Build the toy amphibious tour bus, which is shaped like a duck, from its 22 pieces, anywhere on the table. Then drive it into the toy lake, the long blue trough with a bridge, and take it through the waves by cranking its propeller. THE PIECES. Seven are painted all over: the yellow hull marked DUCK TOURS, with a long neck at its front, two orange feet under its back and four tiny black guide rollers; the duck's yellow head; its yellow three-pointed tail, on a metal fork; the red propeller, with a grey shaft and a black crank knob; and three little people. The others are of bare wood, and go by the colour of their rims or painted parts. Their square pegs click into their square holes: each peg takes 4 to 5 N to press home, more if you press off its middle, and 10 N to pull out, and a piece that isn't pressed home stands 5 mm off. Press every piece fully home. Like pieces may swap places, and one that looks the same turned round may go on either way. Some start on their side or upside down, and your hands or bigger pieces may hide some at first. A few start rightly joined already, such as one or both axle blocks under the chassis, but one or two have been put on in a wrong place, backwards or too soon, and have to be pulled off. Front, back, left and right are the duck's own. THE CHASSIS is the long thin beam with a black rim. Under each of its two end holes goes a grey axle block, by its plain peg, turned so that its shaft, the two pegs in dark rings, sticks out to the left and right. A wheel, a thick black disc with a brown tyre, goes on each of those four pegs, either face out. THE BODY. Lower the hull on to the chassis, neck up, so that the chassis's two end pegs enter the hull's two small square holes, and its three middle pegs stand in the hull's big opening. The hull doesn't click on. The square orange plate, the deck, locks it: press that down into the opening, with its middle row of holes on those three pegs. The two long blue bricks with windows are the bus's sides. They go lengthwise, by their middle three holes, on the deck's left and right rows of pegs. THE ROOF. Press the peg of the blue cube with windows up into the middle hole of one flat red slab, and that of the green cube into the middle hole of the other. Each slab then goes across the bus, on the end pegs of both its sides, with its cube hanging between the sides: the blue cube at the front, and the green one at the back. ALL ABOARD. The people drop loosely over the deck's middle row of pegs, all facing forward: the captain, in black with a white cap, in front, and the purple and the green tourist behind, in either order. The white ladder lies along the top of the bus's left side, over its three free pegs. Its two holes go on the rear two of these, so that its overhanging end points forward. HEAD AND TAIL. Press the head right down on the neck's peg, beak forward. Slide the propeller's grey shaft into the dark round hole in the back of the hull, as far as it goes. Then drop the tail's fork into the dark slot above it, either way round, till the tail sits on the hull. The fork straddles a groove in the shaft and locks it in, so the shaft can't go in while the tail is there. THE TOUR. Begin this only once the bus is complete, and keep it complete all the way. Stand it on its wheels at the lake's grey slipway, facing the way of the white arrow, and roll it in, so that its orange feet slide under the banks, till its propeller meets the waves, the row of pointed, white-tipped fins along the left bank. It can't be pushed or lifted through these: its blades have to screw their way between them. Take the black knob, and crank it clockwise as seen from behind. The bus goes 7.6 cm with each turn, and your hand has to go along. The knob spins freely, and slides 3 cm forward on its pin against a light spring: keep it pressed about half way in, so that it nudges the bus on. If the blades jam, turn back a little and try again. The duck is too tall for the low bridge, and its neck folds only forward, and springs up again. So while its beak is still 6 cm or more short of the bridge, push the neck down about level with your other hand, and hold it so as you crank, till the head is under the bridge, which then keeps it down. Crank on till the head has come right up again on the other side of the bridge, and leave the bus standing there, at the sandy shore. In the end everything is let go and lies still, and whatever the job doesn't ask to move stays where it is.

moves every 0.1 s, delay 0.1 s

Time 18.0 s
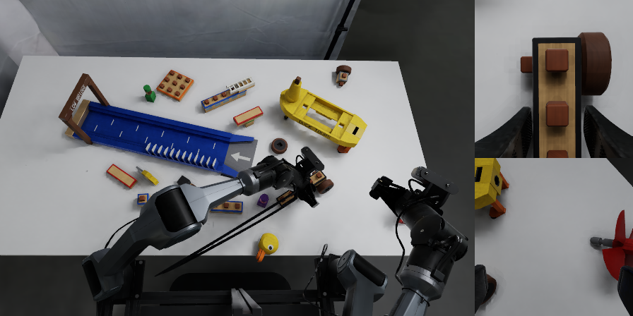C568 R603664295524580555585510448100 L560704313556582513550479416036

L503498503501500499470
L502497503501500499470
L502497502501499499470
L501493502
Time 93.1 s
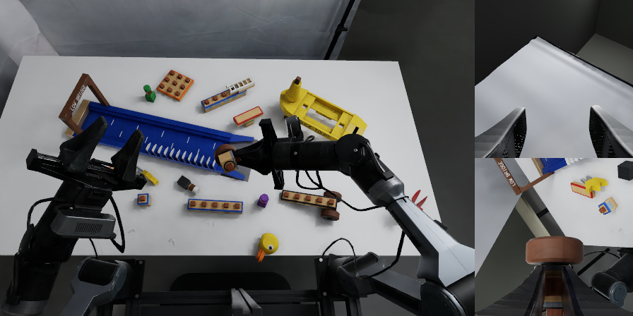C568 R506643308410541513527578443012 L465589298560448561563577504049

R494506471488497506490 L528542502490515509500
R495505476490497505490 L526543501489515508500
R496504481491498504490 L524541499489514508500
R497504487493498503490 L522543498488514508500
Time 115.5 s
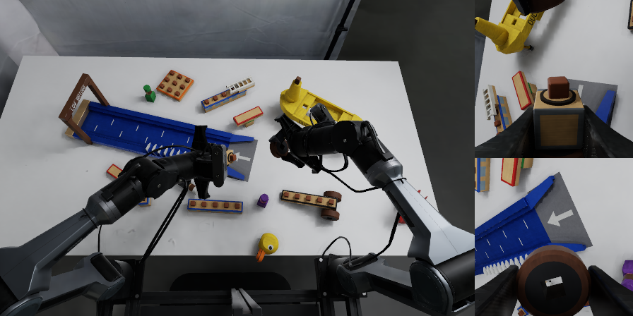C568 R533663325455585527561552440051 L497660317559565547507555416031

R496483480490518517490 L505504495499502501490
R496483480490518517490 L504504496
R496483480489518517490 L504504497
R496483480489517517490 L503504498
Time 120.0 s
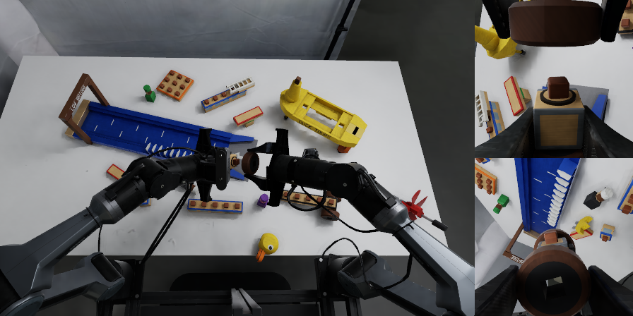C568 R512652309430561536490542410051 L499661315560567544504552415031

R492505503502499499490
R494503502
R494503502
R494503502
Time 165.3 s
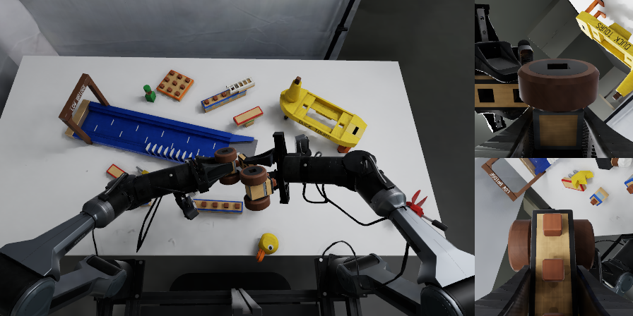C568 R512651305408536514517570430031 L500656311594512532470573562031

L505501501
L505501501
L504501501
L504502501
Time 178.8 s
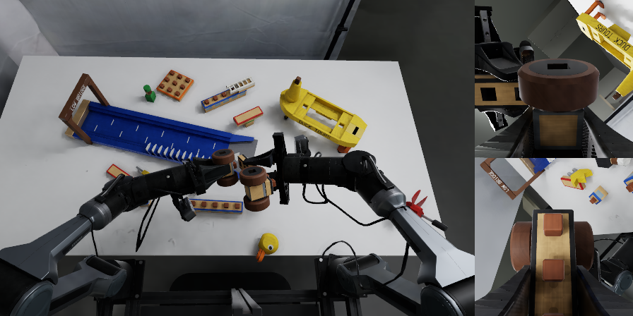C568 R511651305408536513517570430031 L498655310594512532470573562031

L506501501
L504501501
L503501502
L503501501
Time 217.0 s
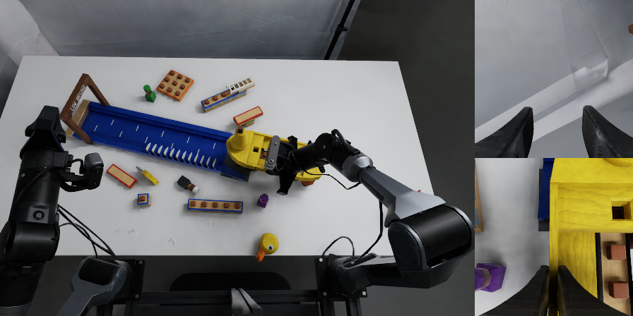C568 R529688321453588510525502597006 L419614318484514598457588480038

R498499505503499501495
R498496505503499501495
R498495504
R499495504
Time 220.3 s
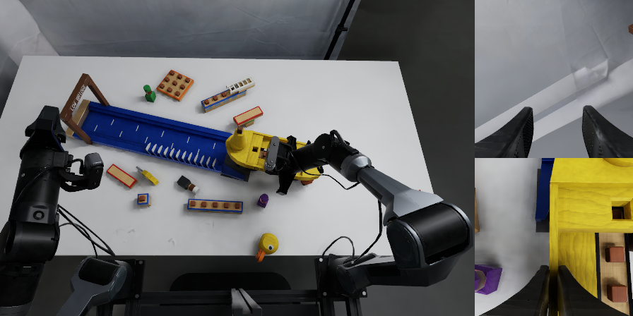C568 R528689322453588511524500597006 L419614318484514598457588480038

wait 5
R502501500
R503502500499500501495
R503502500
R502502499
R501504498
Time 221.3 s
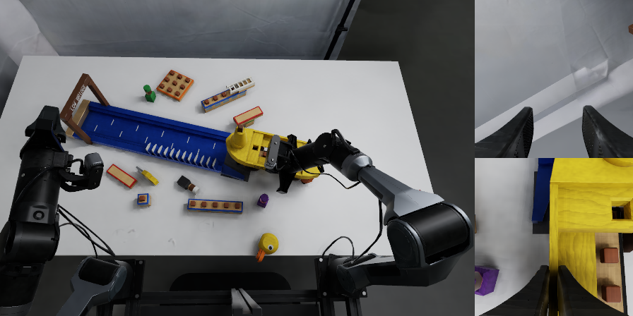C568 R528688323452587512524499597006 L419614318484514598457588480038

R501505497
R501507497
R501508497
R502509497
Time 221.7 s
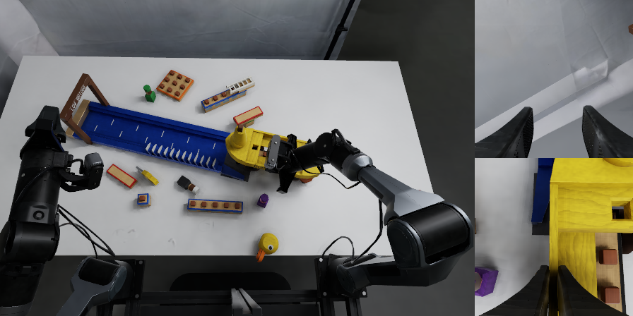C568 R528688323451587513523499597006 L419614318484514598457588480038

R502511497
R502511497
R502512496
R503512496
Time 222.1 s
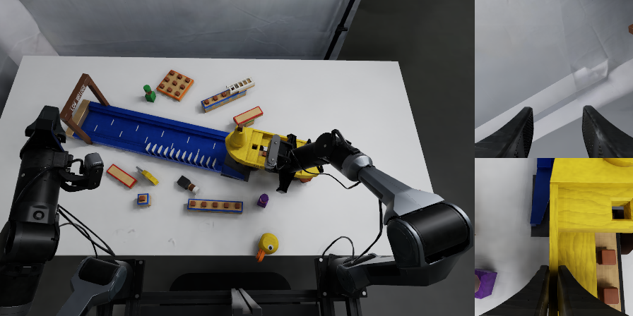C568 R528688323451586513524499597006 L419614318484514598457588480038

R503512496
R503512493
R503512491
R501512493
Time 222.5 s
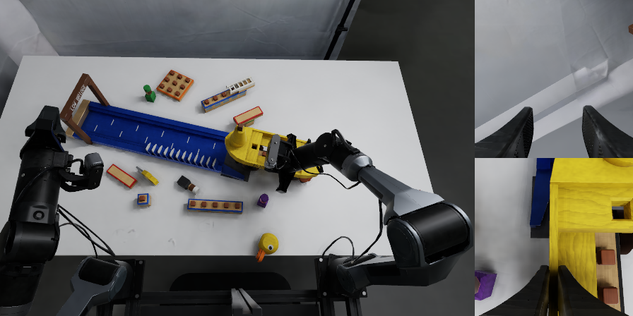C568 R528688323450586514524498597006 L419614318484514598457588480038

R499512496497500498495
R502512498497500498495
R505512500497500498495
R507512498497500498495
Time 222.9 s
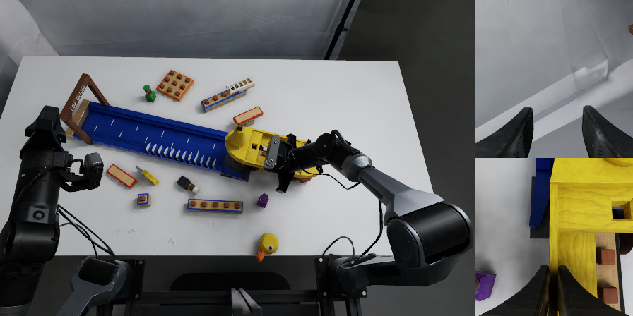C568 R527688323451586514524498597006 L419614318484514598457588480038

R508512495497500498495
R505512492497499498495
R503512490497499498495
R503512491497499498495
R503512493497499498495
R504512496497500498495
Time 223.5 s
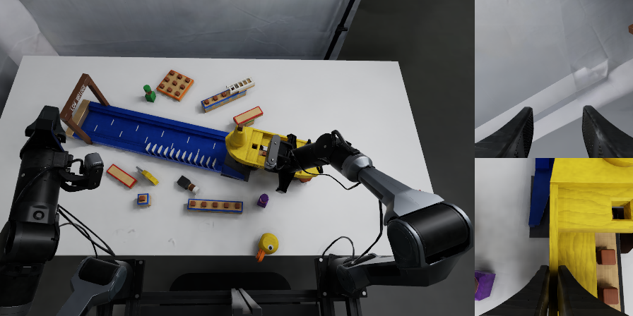C568 R528688323451586514524498597006 L419614318484514598457588480038

R504514495496499498495
R504517494496499498495
R504518494496499498495
R504518494496499498495
R505518494496499498495
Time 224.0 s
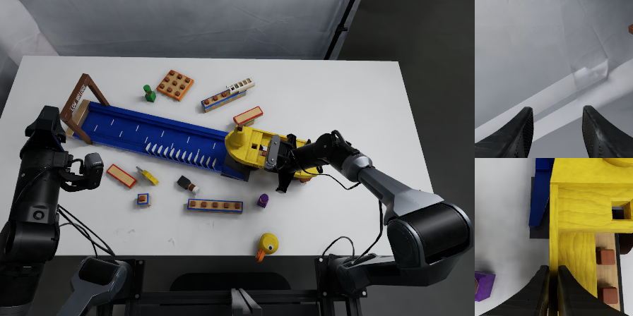C568 R527688323450586514524498597006 L419614318484514598457588480038

R505518494496499497495
R505517494496499497495
R505517494496500497495
R505517494496499497495
R505517494496499497495
R505517494496499497495
R505517494496499497495
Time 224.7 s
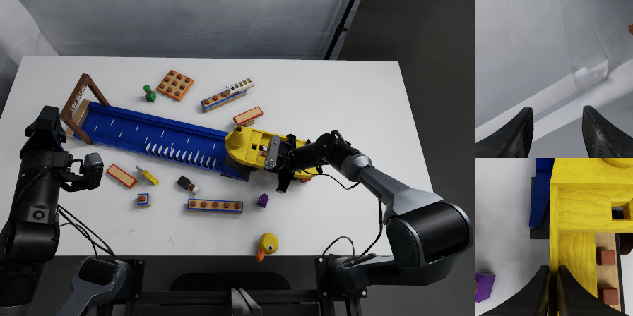C568 R527688323450586514524498597006 L419614318484514598457588480038

R505517494496499497495
R505515494497500498495
R505514494497500498495
R505514494497499498495
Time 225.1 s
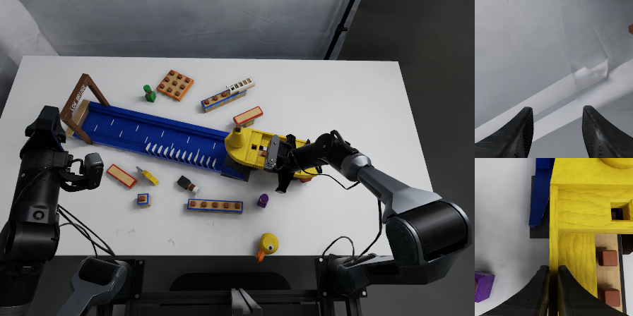C568 R527689323450586514524498597006 L419614318484514598457588480038

R505514494497499497495
R505514494497500497495
R505513494497500498495
R505512494497500498495
R505512495497500498495
R505511495497500498495
R503508495497500499495
R502504496
R501498497498500501495
R499492498498501502495
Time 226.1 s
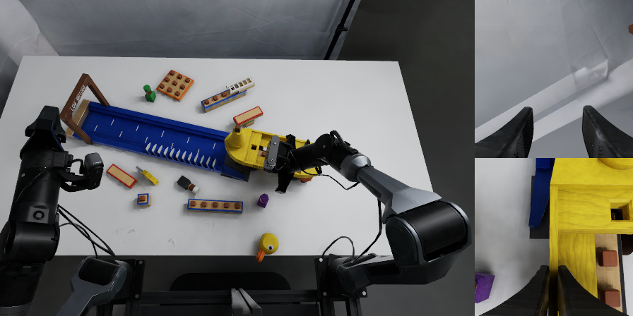C568 R527689323450586514524498597006 L419614318484514598457588480038

R498491498
R498489499499501502495
R498491498
R499492497
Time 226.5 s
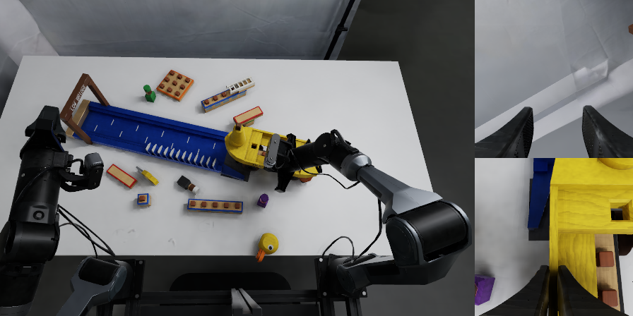C568 R527688324450585514526499597006 L419614318484514598457588480038

R499494497
R499494497
R499494497
R499494497
R499494497
R499494497
R499494497
R499495498
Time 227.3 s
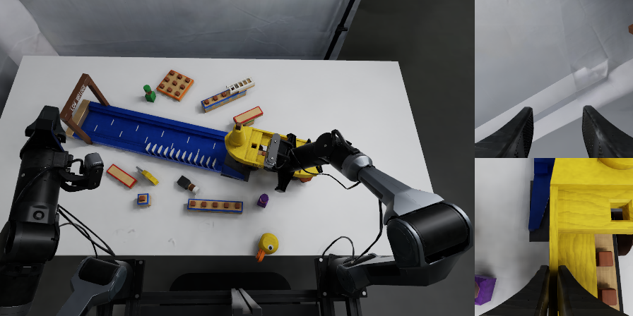C568 R527687323449585514525499597006 L419614318484514598457588480038

R499497499
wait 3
R501499498500499500495
R503499497500498500495
R503502497
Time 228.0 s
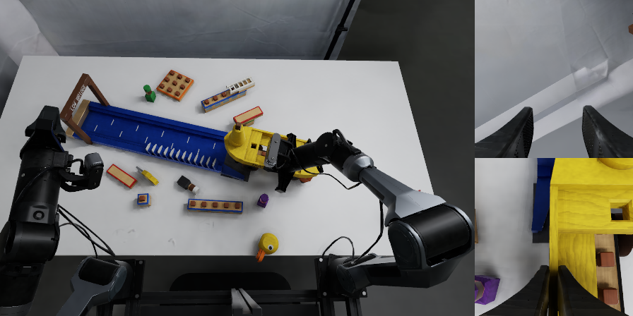C568 R527686323449585514525500597006 L419614318484514598457588480038

R503506497
R502508497
R501509497
R501508499
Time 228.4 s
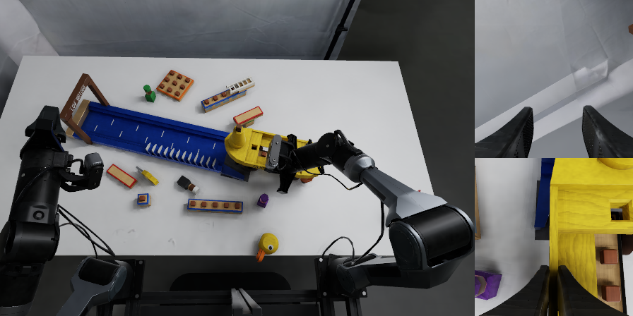C568 R527687322449585513523499597006 L419614318484514598457588480038

R501507500
R501507501
R501507501
R501506501
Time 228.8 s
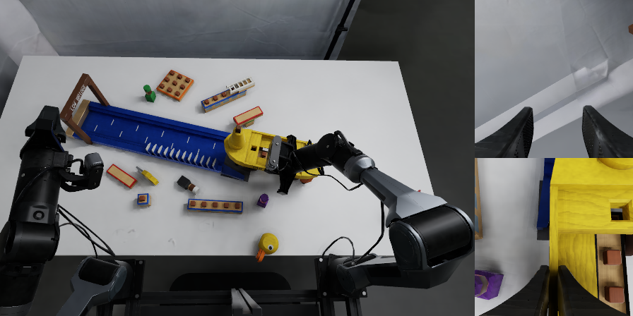C568 R527687322448585512522499598006 L419614318484514598457588480038

R501507501
R501507500
R501507501
R501507500
R501506501
R501506501
R501506500
R501506500
R501506501
R501506501
R501506501
R501506500
R501506501
R501506500
R501505500
R501505500
R501504500
R501504501
R501504501
R501504501
R501504500
R501504501
R501504500
R501503500
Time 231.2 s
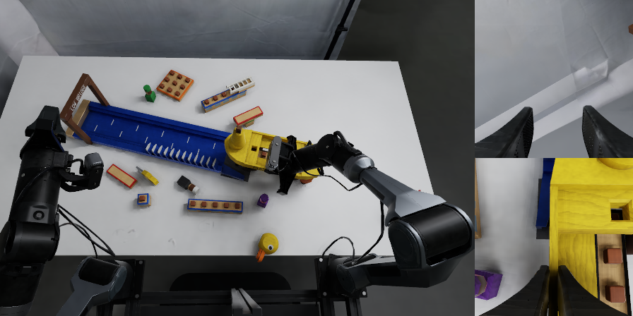C568 R527688322448585512523500597006 L419614318484514598457588480038

R500503500
R500503500
R501503500
R500503500
R500503500
R500503500
R500503500
R500503500
R500502500
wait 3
R500501500499499501495
R500502500
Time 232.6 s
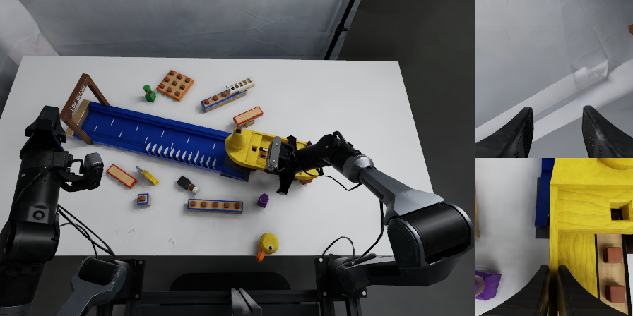C568 R527688322448585512523500597006 L419614318484514598457588480038

R500503500
R500502500
R500503499
R500504499
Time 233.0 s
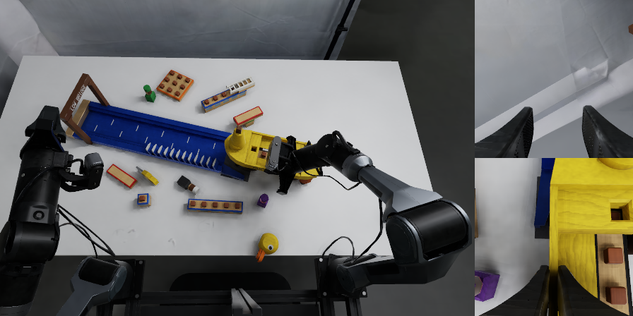C568 R527689322448584512522500597006 L419614318484514598457588480038

R500504499
R501504500
R501504500
R501504499
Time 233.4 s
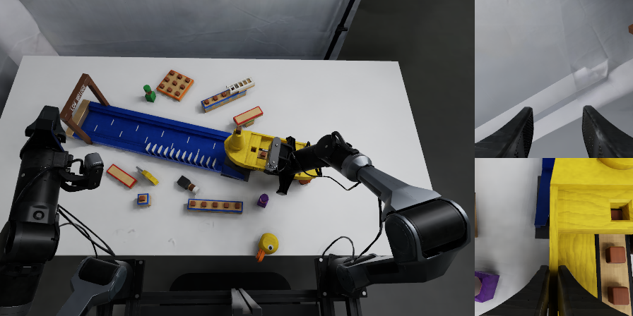C568 R527690322447584512522500597006 L419614318484514598457588480038

R501504499
R502505499
R501504497
R501504495
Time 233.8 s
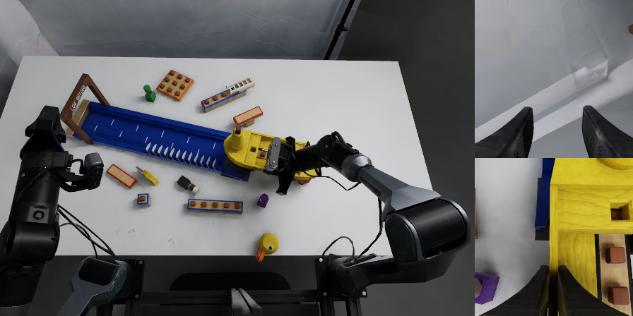C568 R527690322447584512522500598006 L419614318484514598457588480038

R499504497
R497504500
R499502502
R502501504
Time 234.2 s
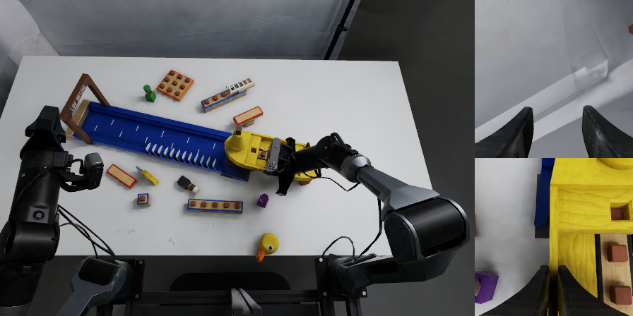C568 R527691322448584512523500597006 L419614318484514598457588480038

R504499502
R505497499
R502497497
R499497495
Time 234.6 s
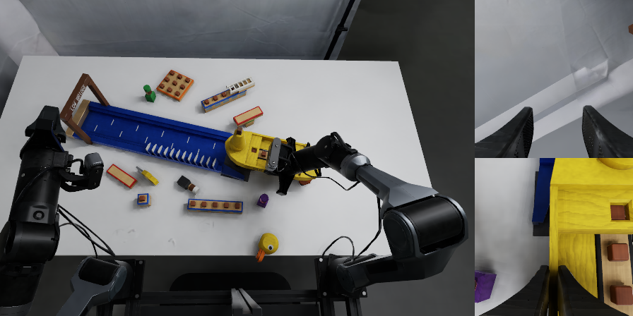C568 R528692322448585512523501597006 L419614318484514598457588480038

R498497495
R499497498
R499497501
R499500500
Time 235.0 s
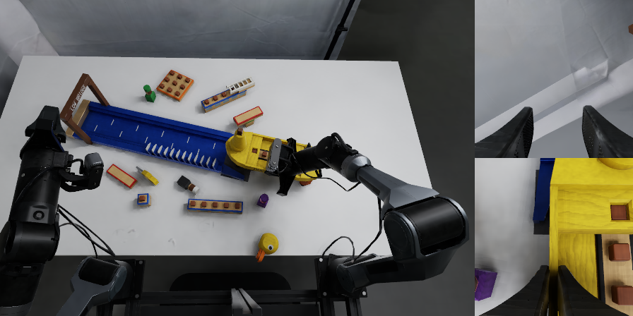C568 R528692322448585512523501597006 L419614318484514598457588480038

R500503500
R500504500
R500503499
R500503498
R501504498
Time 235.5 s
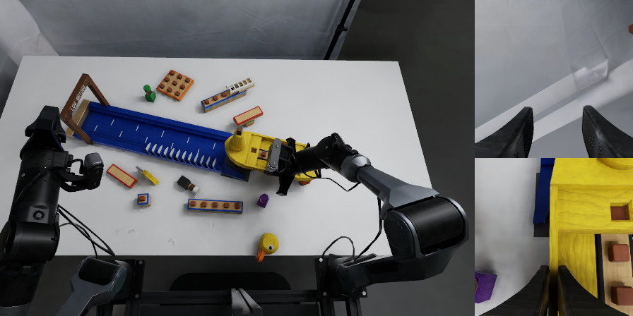C568 R528692322447584512523500597006 L419614318484514598457588480038

R501504498
R501504498
R501504498
R501504498
R501504498
R501504498
R501504498
R501503498
R501503498
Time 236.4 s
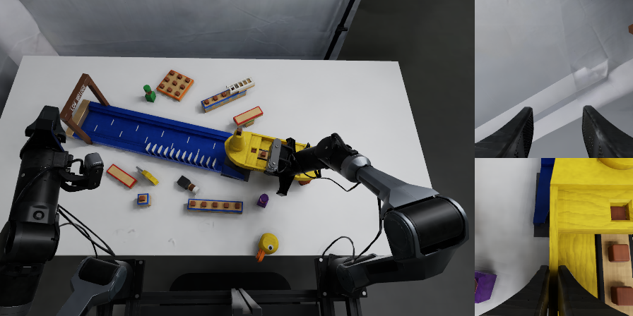C568 R528692322447584512522500597006 L419614318484514598457588480038

R501503499
R500503499
R500503499
R501503499
R500503499
R500503499
R500503499
R501502499
R501503499
R500502499 L503502506498500496500
R500501499 L506503513496500493500
R500501499 L512507524494500487500
R500500500 L516509531492500482500
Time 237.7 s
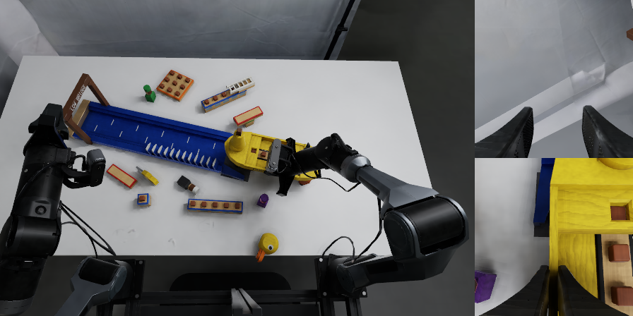C568 R528692322447584512522500598006 L420616320485517597461589478038

R500500500499501500523 L518512535491499480500
R500500500499501500523 L519514536490499480500
R499499500499500500516 L514511527492498484500
R501495498 L513512527492498484495
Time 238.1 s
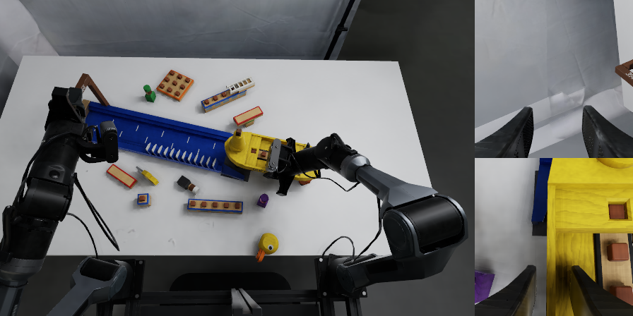C568 R528693322448584512523500597025 L426619330488528595477592470038

R503491497 L514516529491497483495
R504489497 L511512524493497485500
R506483496 L513515526492497484500
R508478495 L513517528492497483500
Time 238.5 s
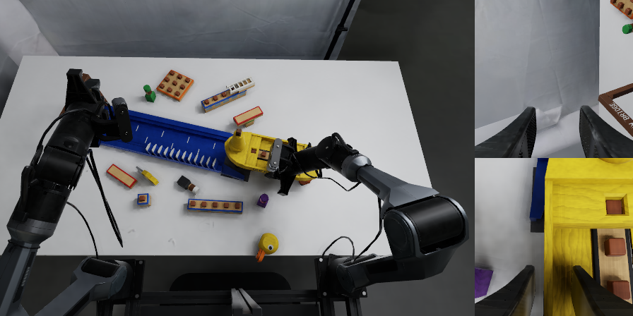C568 R529692323448585513523499597027 L431626341493540591494591460033

R508479495 L512515525493497485500
R508479495 L513517526493496485500
R509479494 L514518528493496484500
R508481494 L512515525493496485500
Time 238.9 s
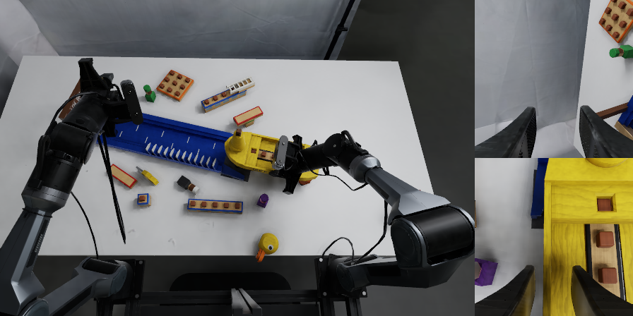C568 R532687322448584513523499597027 L435633350496549587510587452033

R506484494 L513518526493496484500
R505486495 L514519528493495483500
R504487496 L512518524494496485500
R503489496 L513520525493495485495
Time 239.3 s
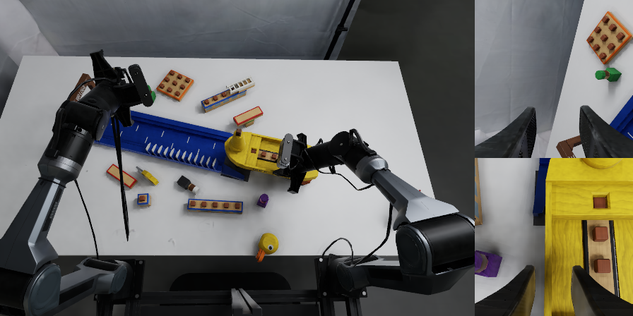C568 R534684322448584513523500597027 L439640359501557582527579445033

R502492496 L514521527493495484495
R501493496 L512517525494495485500
R501493496 L512521524494494484500
R500493496 L512523525493494484500
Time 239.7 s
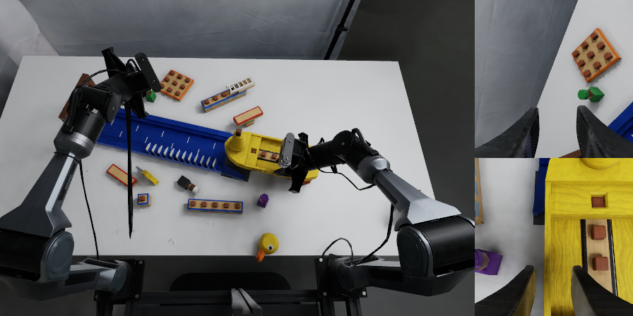C568 R534683322448584513523500597027 L443648367506563577541569440029

R500494496 L511520523494494485500
R500494496 L511521524494494485500
R500494496 L511523525494493484500
R500494496 L510521522495493486500
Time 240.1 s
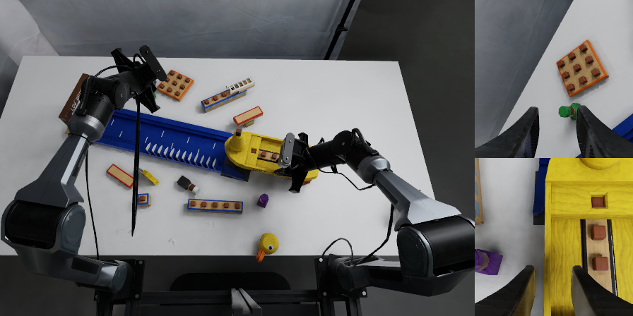C568 R534683322448584513523500597027 L447657374511568572555556438029

R500493496 L510523522494493485500
R500494497 L510525524494492484500
R500496499 L509521522495493486500
R500498499 L509524521494492486500
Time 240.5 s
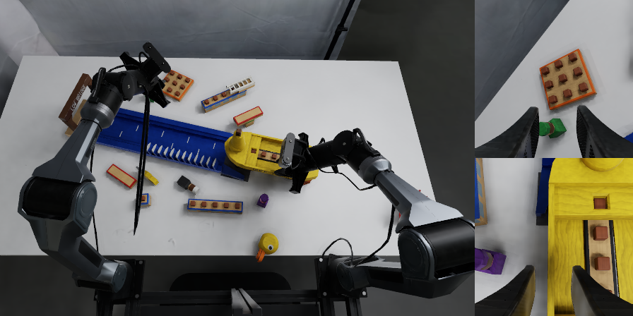C568 R534682321447584512523500597027 L450667381516572567568541439029

R500498499 L509526522494492485500
R500498499 L508523520495492486500
R501498499 L507526520494492486500
R501498499 L507526520494492486500
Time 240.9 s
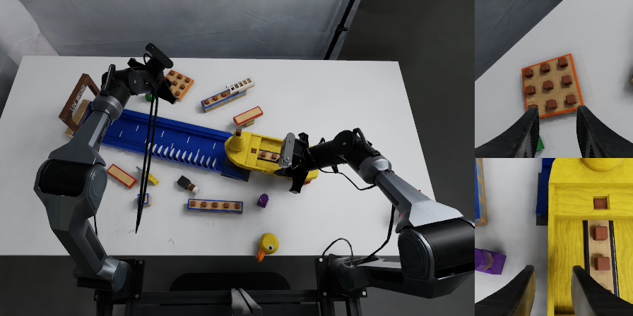C568 R534682321447584512522500597027 L452677387520575563577528442029

R500498499 L507523518495492487500
L506521515495493488500
L505516513496494490500
L504512511498495492500
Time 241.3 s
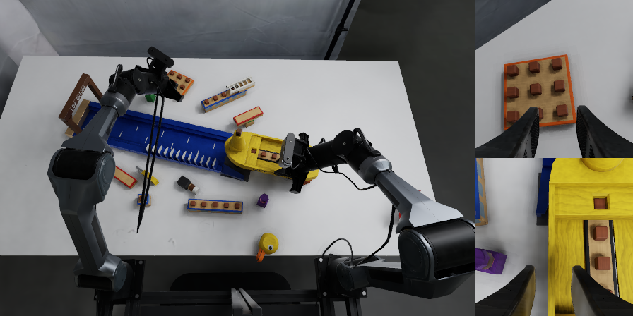C568 R534682321447584512523500597027 L454688392525576559585512449029

L503509509498495493500
L503506508499496494500
L502501507500497496500
L501500506500498496500
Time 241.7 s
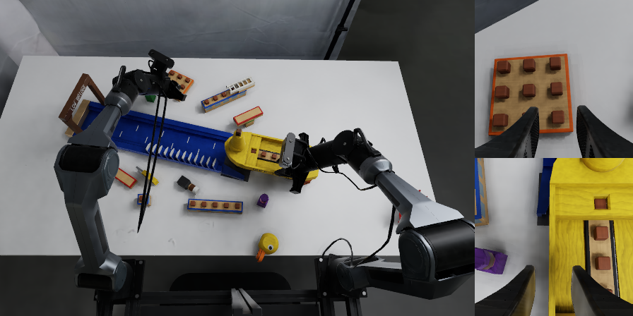C568 R534682321447584512523500597027 L455692394527577558588505452029

L501500506500498496500
L501501506500497496500
L502503506500497496500
L502502505500498497500
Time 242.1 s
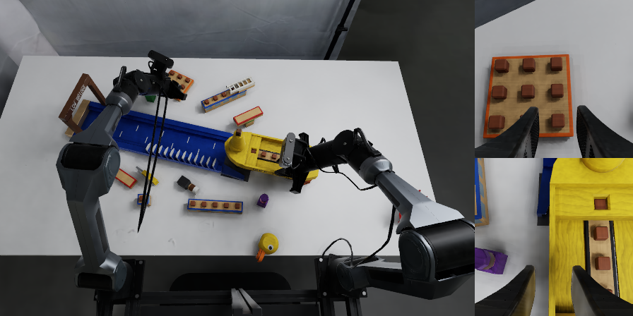C568 R534682321447584512522500597027 L455695395528577557589501454029

L501498505
L501495504
L501494504
L501494503
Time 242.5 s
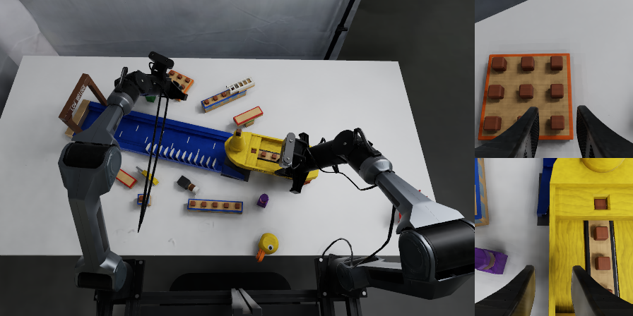C568 R534682321447584512522500597027 L455696396529577557589500455029

L501494503
L501495503
L501494503
L501495502
L501495502
L501495502
L501495502
L501495502
L501495502
L501495502
L500496502
L500497501
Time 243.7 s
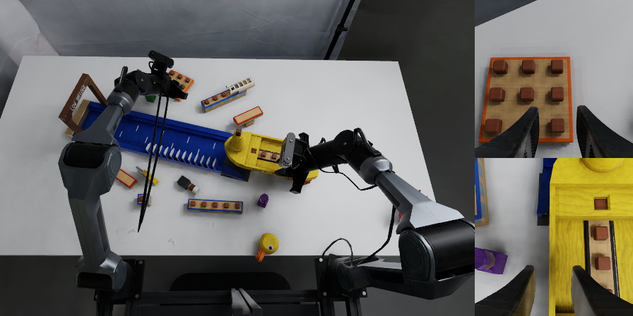C568 R534682321447584512522500597027 L455695396529576558590499456029

L500498500
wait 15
L503504503
L505508506
L508514511
L509521514
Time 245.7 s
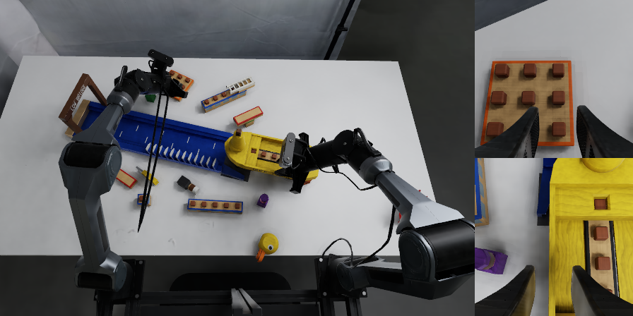C568 R534682321447584512522500597027 L455695398529576558590499456029

L511523514
L512523512
L511518509
L509515507
